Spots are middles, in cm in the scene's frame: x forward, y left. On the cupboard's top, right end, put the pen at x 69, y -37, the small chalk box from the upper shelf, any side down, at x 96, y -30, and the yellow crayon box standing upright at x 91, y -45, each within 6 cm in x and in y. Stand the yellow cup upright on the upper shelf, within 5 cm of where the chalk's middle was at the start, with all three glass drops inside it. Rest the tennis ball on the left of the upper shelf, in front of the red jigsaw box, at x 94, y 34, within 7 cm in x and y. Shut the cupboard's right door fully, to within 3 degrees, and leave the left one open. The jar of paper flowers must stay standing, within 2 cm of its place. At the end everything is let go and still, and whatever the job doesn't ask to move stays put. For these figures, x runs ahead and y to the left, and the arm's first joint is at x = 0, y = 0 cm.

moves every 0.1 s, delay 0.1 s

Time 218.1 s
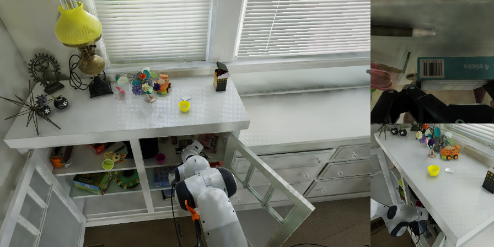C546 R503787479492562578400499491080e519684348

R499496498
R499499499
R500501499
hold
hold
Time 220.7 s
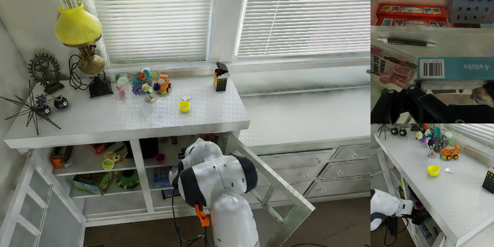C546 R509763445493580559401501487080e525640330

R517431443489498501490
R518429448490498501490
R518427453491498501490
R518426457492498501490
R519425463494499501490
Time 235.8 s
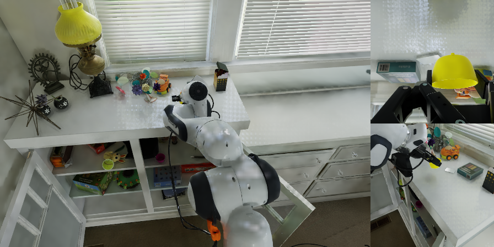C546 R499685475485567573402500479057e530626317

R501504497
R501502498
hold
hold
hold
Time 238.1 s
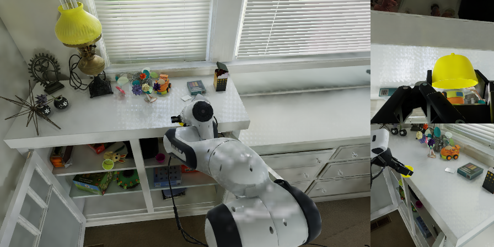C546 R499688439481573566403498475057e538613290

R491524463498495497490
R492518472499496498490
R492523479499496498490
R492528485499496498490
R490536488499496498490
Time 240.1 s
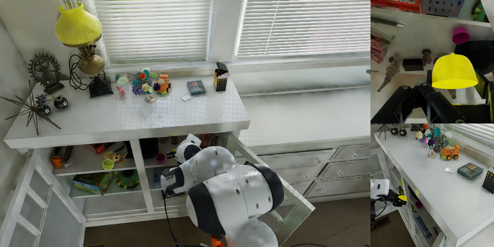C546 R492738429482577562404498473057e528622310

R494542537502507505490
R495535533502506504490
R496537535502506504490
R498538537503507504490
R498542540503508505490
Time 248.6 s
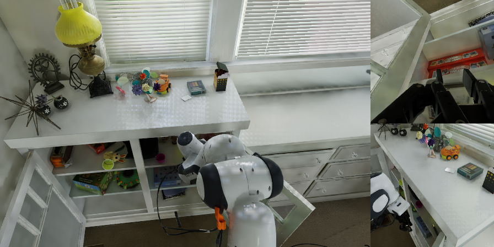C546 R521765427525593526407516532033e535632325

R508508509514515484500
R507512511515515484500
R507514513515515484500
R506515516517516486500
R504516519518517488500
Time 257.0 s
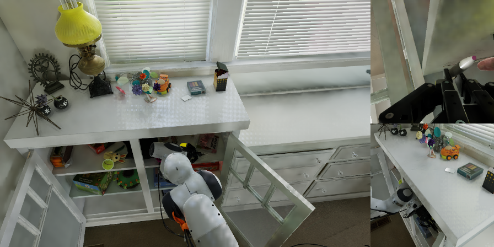C546 R526787464577554532479474594012e508689344

R505506496
R503503499
hold
R499499502
R498499502
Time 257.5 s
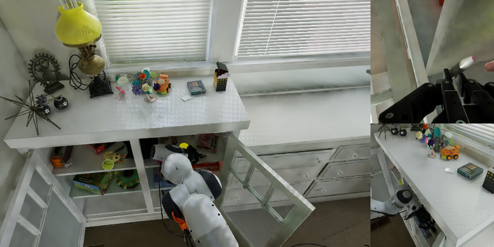C546 R528789462578554532479474594012e507688344

R499499502
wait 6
R500499500498497500490
R501497499497495501490
R503494496495491502490
R506491491492488502490
R508487486490484503490
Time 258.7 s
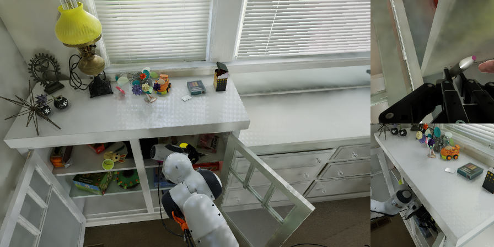C546 R527788464575555536474474593012e508685344

R509485481488482503490
R510483477486481504490
R511482473485480504490
R512478470485479505490
R513474467484479505490
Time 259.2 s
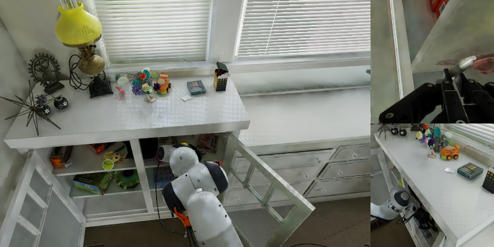C546 R529783462564561547453483587012e511670342

R515468462484478506490
R516462460483478506490
R519452454483479507490
R520445449483481507490
R520439446484484507490
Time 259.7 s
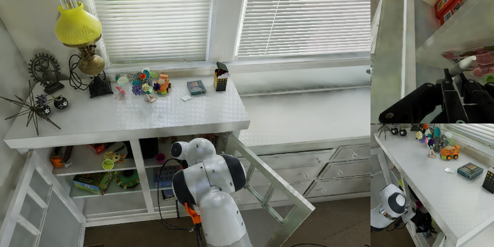C546 R535771454547573550432494573012e520649336

R519436444485487507490
R518433443487490507490
R517432444488492506490
R518431447490493505490
R519431449491494504490
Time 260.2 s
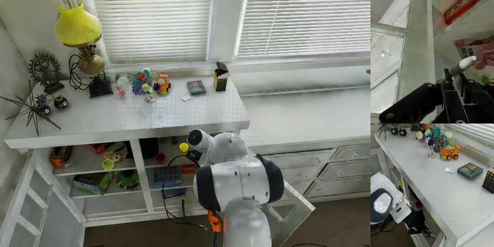C546 R543747441534583545422498563012e534628319

R521430453492493502490
R521429457493492502490
R520428464495491501490
R519427470496489500490
R518427480499487499490
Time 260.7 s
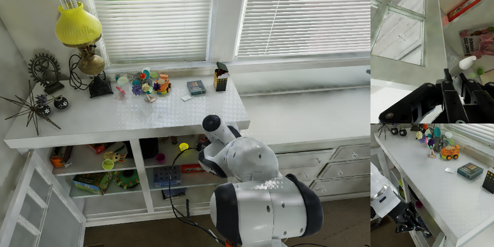C546 R550719430528585544416499555012e542615298

R517427488501485499490
R515432503504483498490
R514438515507482497490
R511454529510483496490
R507469541513484496490
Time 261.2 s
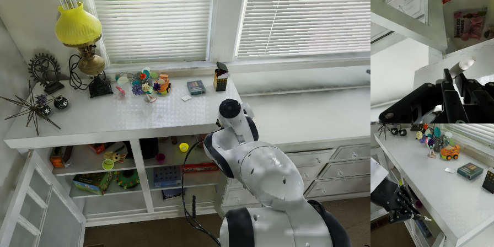C546 R556692431521581554407499537012e544612283

R505483541511487497490
R503495547511489497490
R503500553512489497490
R503502552511491497490
R505506555511492497490
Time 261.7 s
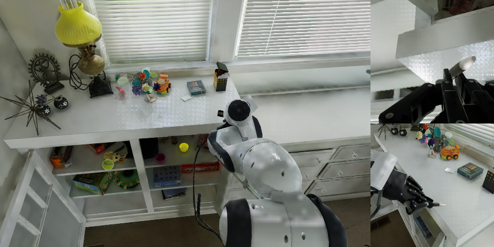C546 R555685444513570570402498520012e545613289

R505507557511492497490
R506507555511493497490
R506510554509494498490
R506511550507495498490
R506511545506497498490
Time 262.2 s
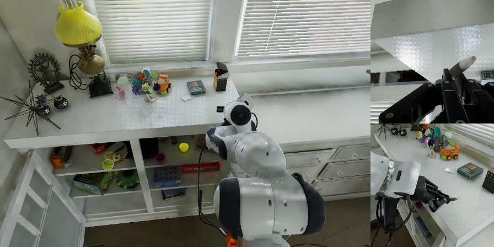C546 R555688459508561579401499510012e544617303

R506508537505498499490
R506510529503499500490
R505511523
R506510519502500500490
R506510516
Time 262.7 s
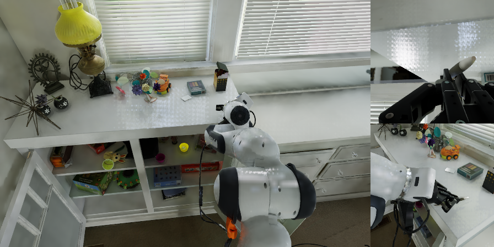C546 R555692468506558582400500508012e545622312

R505510514
R505510512
R506510511
R506509510
R506506509
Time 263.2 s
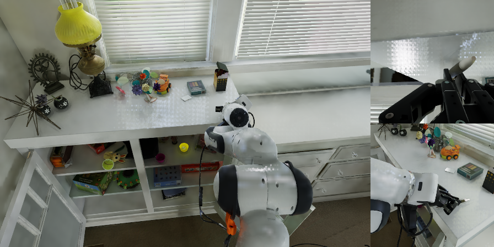C546 R555696470506557582400500507012e545624315

R506503509
R506501509501500500517
R506500509501500500517
R506501508501500500517
R505501507501500500508
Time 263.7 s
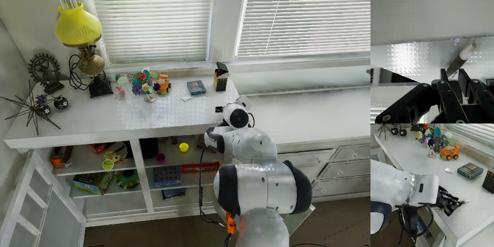C546 R556696470506557582400500507025e546624316

R503502506
R501501504
hold
hold
R499499499
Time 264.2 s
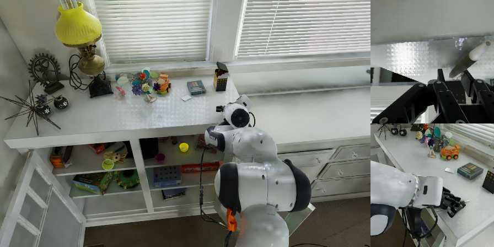C546 R557697472506556583400500507029e546625317

R499499498
R500500498
R500500498
R500500498
R500500498
R500500498
R500500498
R500500498
R500500498
R500500498
R500500498
R500500498
R500500498
R500500498
R500500498
R500487494
R500474491
R510473479495502501500
R519479468490504502500
R525486461486505503500
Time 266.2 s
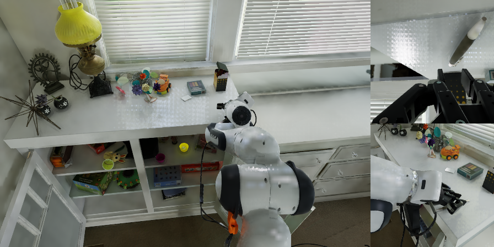C546 R558691471506556583400499508029e547623314

R528494457485506504500
R529501456484506504500
R529505456483506504500
R529508456483506505471
R529509457483506505471
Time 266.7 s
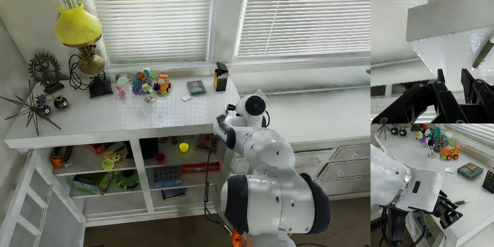C546 R570689457509570571401497516027e548617303

R529509457484505505474
R520506469488504504485
R521507469488504504495
R523510467487504504500
R528512463485504505500
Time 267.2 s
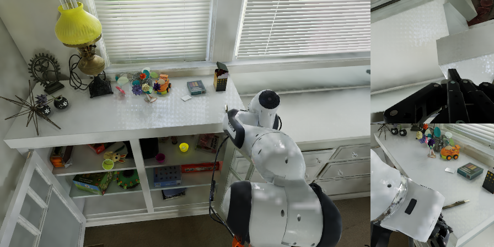C546 R579692444509581557403495523000e548615296

R523508471488503504500
R523508471488503504500
R524510470486503504500
R527512468484503505500
R531513468483503506500
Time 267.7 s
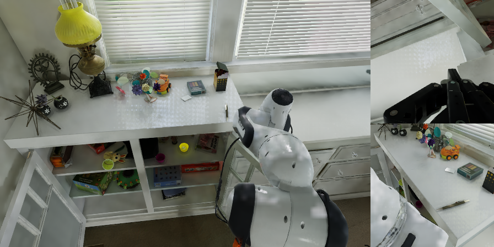C546 R588698432507590543404494527000e549614294

R533514469482503506500
R530513475484503506500
R530517478482503506500
R530521479481503506500
R527519485483502505500
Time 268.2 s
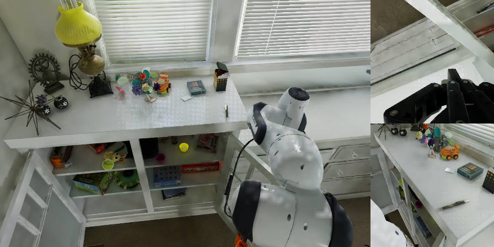C546 R597703418501597522405494532000e552615295

R529523487483502505500
R530528486483502504500
R530528487483502504500
R527535491486502502500
R523537496489502501500
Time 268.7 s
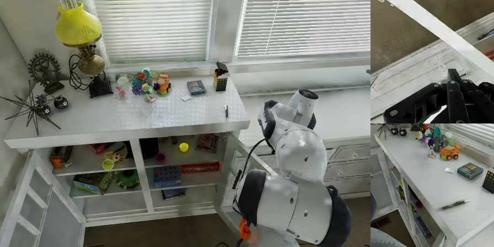C546 R604713410493600504406492534000e556618302

R518537498491501500500
R515533500493501499500
R514527502496501498500
R514521504497501497500
R514517505499501497500
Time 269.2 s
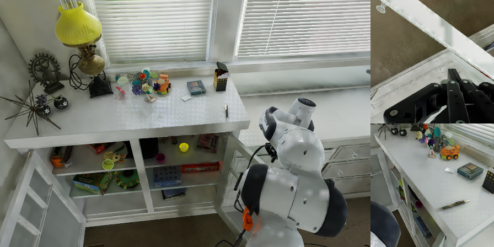C546 R605726408490599496407492535000e560622309

R513514504499501497500
R513513504499501497500
R512513503499501497500
R512513502499501497500
R511514502499501497500
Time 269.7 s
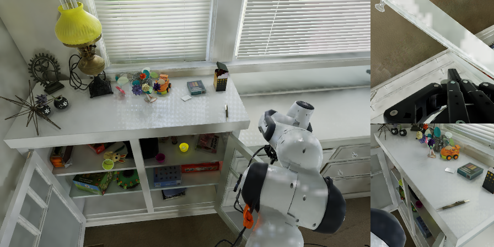C546 R606730408490599496407492535000e561624311

R511512502499501497500
R511509502499500497500
R511506502499500497500
R511504502499501497500
R511504502500501497500
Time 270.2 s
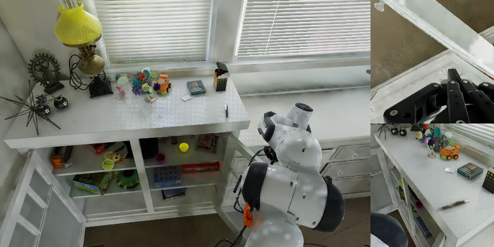C546 R606733408490599495407492535000e561624312

R511504502500501497500
R509503501499501497500
R507503500
R504501501
R502500502
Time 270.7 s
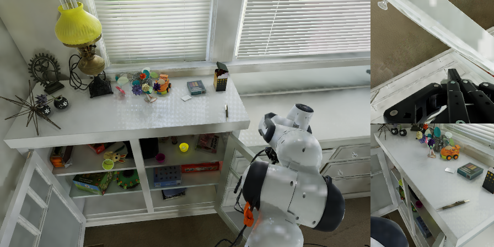C546 R608734408492600495407494535000e561625312

R501499503
R500498503
R499499502
hold
hold
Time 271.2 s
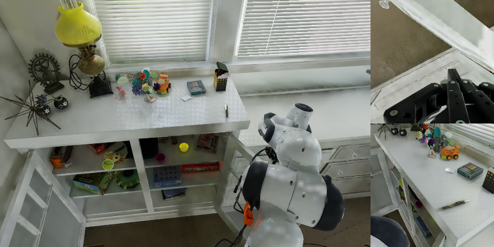C546 R609734409493600495407495536000e561625313

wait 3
R493499494
R486499490
R474499482500499501500
R464499473500498501500
R456497468502497502500
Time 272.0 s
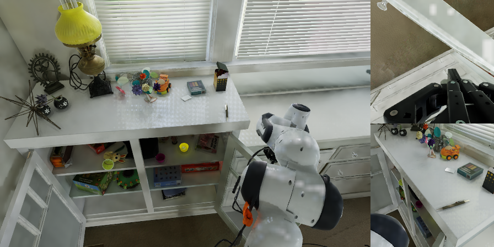C546 R606735408493600494407495536000e560624312

R452496465503496502500
R451495465504495503500
R444496464503495505500
R437496464503494506500
R437497467504494507500
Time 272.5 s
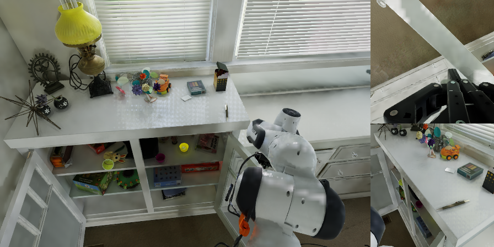C546 R594735402492600495405494531000e555619305

R437497472505494508500
R438497476506494508500
R442497479506494508500
R443497483507493507500
R443498486508493507500
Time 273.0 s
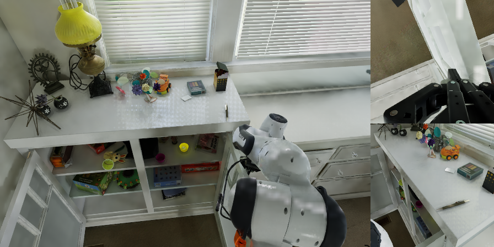C546 R574735396486599496404488525000e550615297

R445498488508493507500
R444498492509494507500
R444498495510494507500
R446499497510494507500
R447499500511494507500
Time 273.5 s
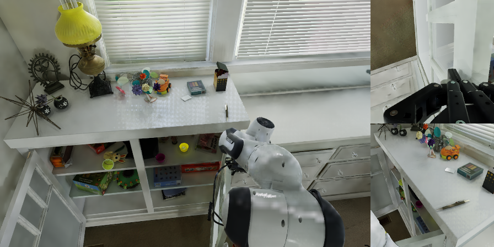C546 R556735397480598503404480517000e546614292

R447499503512494506500
R450498505513494505500
R451498508514494504500
R452498511514494504500
R455498512514494503500
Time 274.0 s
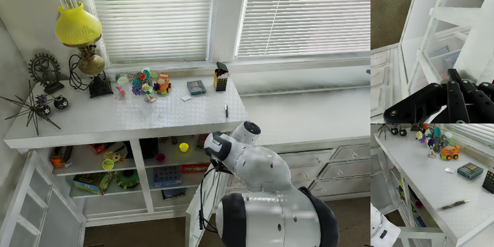C546 R538735402474596514404473508000e543613291

R458499516515495502500
R461500520516495500500
R465502521515496500500
R467504526515496498500
R469505530516496497500
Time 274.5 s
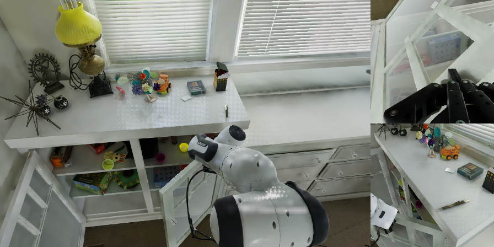C546 R522734411472592529404472498000e540614293

R475505528514497497500
R477504531514497496500
R479503535514497495500
R482503536514498494500
R484503535513498493500
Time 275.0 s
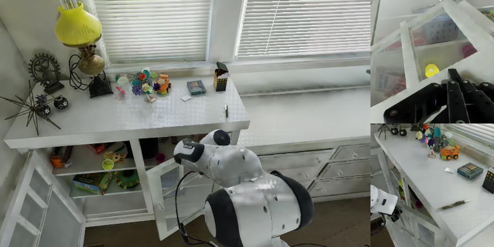C546 R512735421476587543403478491000e538616300

R486502533512498493500
R488502532511499493500
R492502529510500494500
R495502526509500494500
R498501523508501494500
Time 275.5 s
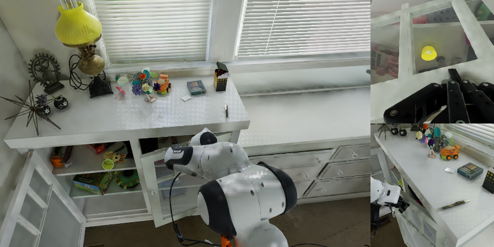C546 R506735432481582554402487485000e534620308

R499501521507501494500
R500500519506501495500
R500500517506501496500
R502499517506501496500
R503499516506501496500
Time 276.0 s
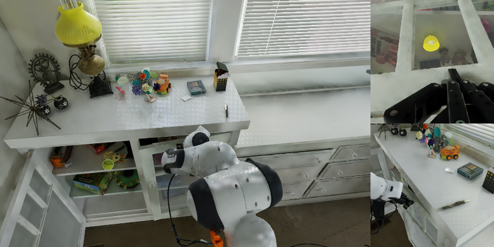C546 R503736439486580559401495484000e529623312

R503499512504501497500
R503500511504501497500
R503499511504501497500
R504499511504501497500
R503500511504501497500
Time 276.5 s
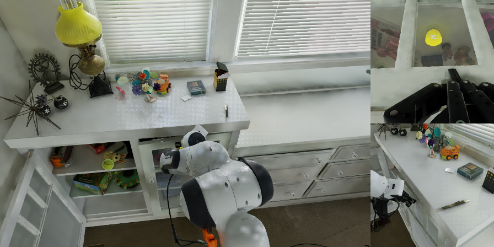C546 R503736443489578562401499484000e525625314

R503500512505502497500
R504500510504502497500
R504500507503501498500
R505499505
R506499503
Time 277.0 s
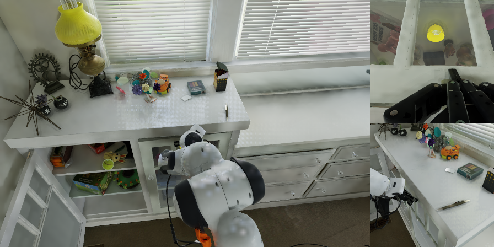C546 R502736445492577564401502484000e521627315

R507499502
R507499501
R507500501
R505500500
R504501499
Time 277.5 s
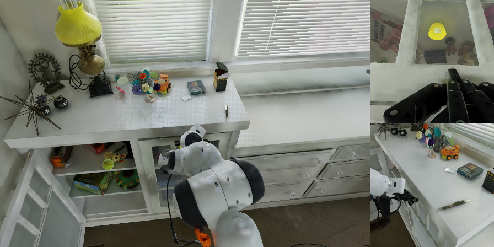C546 R503736446492576565401503485000e521627315

R502501498
R502501498
R501500498
R500500498
R499500497
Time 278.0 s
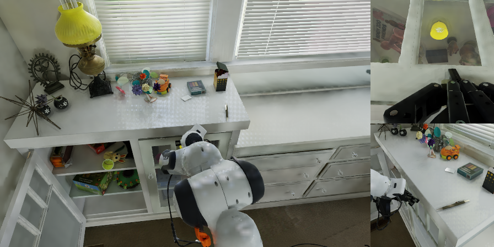C546 R504736446493576565401503485000e521628315

R499500497
R499500498
R498499498
R499499499
R499499499
hold
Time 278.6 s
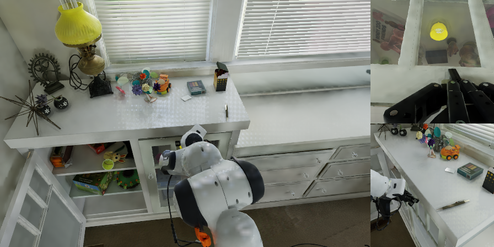C546 R503736446493576565401503485000e521627315

hold
R502496488500500500540
R503493478500500500540
R502493477500500500540
R501492474500500500540
R501492474500500500540
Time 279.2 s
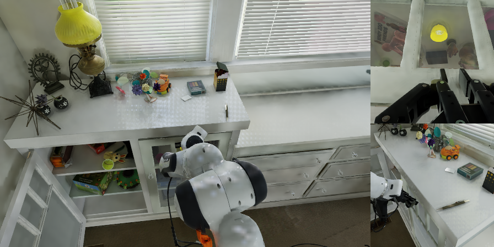C546 R504735442493575565401503485027e522626313

R502492476500500500540
R503493478499500500540
R503494481499501500536
R502495486500501500526
R501495487500501500516
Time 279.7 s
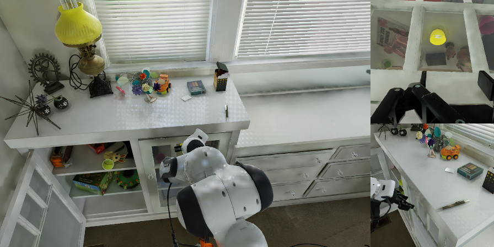C546 R505733436493575565401503485076e523622308

R501496488500501501507
R502495488
R502495489
R501495491
R500496494
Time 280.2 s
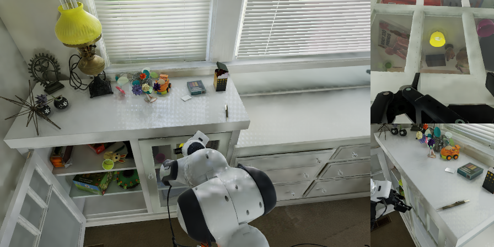C546 R505733432492576565401503485087e523621306

R500497496
R501497497
R501497498
R501497499
R500497499
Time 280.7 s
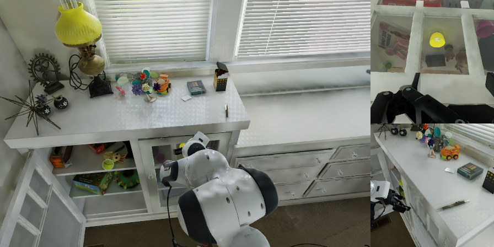C546 R505732431492576565401503485087e524620305

R500498499
hold
hold
hold
hold
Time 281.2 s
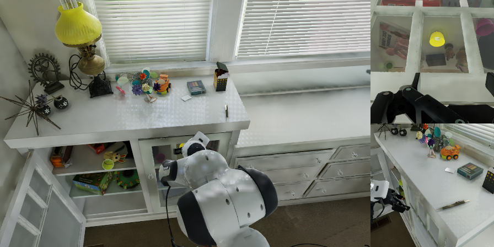C546 R505732431493575565401502486087e523620304

hold
hold
hold
hold
hold
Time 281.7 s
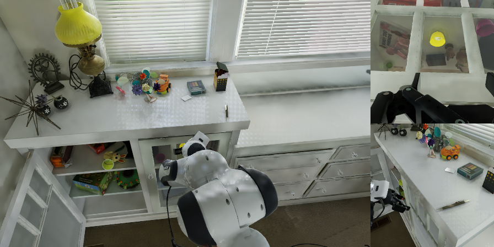C546 R505732431493575565401503486087e523620304

hold
hold
hold
hold
hold
